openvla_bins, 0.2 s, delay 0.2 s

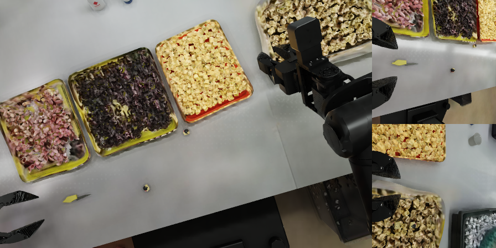R 203 -174 775, -21 -50 84, 91 -41 -2, 29. L -351 202 754, 66 -12 74, 28 96 -9, 50. Camera 847, -6 -8 -99

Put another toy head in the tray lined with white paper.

100 159 126 126 128 128 82 128 128 128 128 128 128 139
